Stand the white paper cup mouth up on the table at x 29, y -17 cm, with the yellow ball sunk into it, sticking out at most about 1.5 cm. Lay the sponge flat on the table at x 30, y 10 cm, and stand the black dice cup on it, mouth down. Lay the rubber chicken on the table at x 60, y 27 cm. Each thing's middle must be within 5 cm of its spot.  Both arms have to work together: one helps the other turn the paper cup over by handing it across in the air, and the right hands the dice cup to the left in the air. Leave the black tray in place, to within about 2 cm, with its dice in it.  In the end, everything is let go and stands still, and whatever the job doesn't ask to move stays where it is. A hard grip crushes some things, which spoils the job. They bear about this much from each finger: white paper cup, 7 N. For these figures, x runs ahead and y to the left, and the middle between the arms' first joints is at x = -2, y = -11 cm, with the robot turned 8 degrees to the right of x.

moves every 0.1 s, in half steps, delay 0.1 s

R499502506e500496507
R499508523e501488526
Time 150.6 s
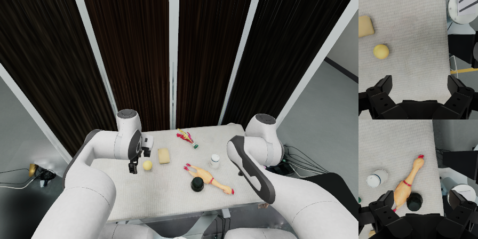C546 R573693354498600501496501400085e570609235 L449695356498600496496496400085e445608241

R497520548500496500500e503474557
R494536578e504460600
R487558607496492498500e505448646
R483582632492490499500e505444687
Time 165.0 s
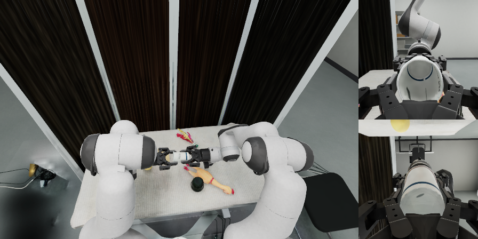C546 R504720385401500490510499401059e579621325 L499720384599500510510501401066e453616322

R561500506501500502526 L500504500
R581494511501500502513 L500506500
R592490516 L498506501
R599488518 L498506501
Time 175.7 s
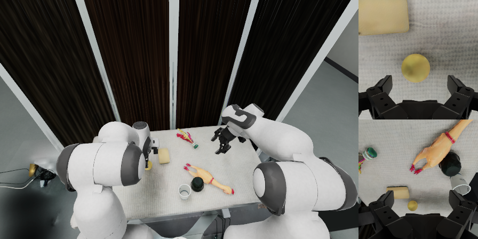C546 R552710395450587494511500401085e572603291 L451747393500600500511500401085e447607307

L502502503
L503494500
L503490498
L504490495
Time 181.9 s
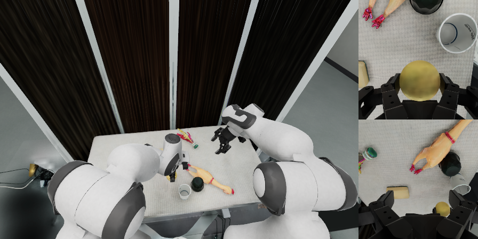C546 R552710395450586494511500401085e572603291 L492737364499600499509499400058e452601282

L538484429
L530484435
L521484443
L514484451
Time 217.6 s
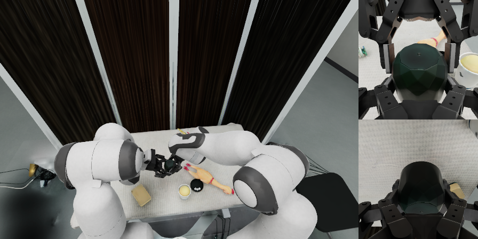C546 R489733378451587494510500401068e559607300 L490740378586550509510500401071e444608309

R497500500501500502518
R511474502501500502518
R527448503500500500510
R535436505
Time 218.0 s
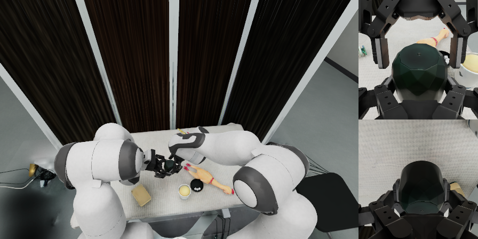C546 R489733378450586494510499401085e559606299 L490741378586550509510500401071e444608309

R549418507
R560412504
R560422502504500495500
R568444496503500493500 L477504485
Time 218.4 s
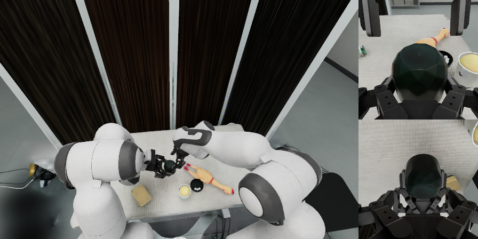C546 R492722380448585494511500401085e561604293 L490741378586550509510500401071e444608309

R575468488501500492500 L452508467
R571490482500500490500 L446508462
R575498478500500490500 L434508449
R580500478500500490500 L428504440
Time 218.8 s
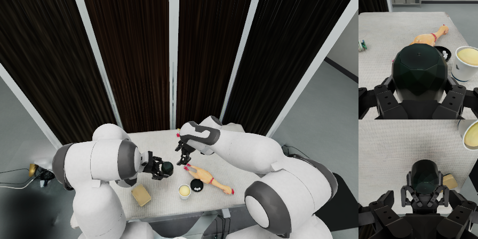C546 R499715380447585495510500400085e563602286 L485743375585551510512499401071e442608309

R584496477501498492500 L427500434502504496490
R590492478501498492500 L423498432502504496490
R591490477504496492500 L423498432505504497490
R591490477504496492500 L424498431505504497490
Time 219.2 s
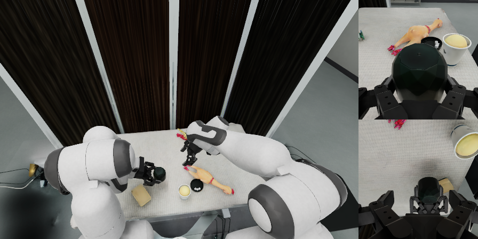C546 R507714379447585494509499400085e564602283 L473745367585552509512498401071e439608308

R590490475504496492500 L427498432505504497490
R589490474503498490500 L427498432504504495490
R589492474503498490500 L427498434504504495490
R597490471501498492500 L427502434505504497490
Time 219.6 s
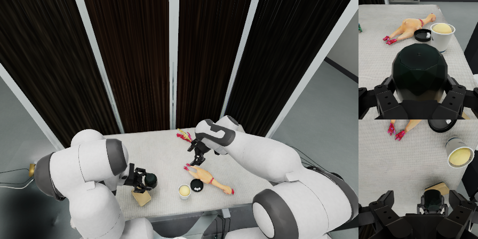C546 R517712378447585495509499400085e566601278 L461747358585552509512498401071e434608306

R606488469501496492500 L427508434505504497490
R588492472501496492500 L451506451502504496490
R591490472503498493500 L467522464502504496490
R594490470504498492500 L482540474502506496490
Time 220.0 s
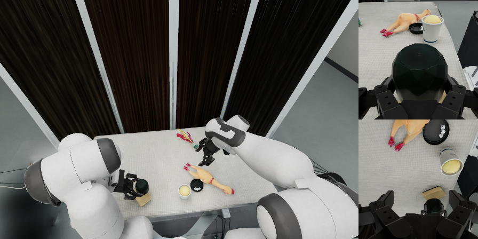C546 R528709376447585494509499400085e567601274 L451749351585552511513499401071e431608305

R605490468503496490500 L493548480502508496490
R615488468501496492500 L496554483499508496490
R618486466501498492500 L494556492500506497490
R616486467501498492500 L490552500
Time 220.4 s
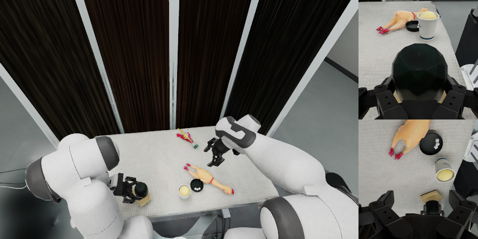C546 R540707374447585495510500400085e569601270 L450752347586551510512499401071e428609308

R615486468501498492500 L490542507
R612488465501498492500 L491530509
R611486466501498492500 L494520509503500498515
R610486469501498492500 L494516509503500498515
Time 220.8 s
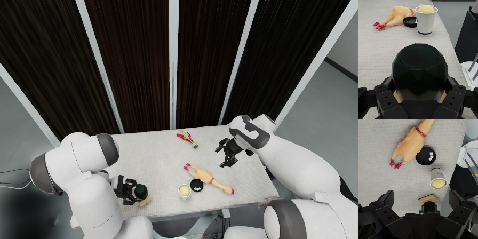C546 R555704371448585495509500400085e570601266 L450756347586551508511499401071e427612312

R611484470500498493500 L496512508503500498515
R611482473500496493500 L496512508503500498510
R612482475500496493500 L496512505
R613482476500496493500 L498510504
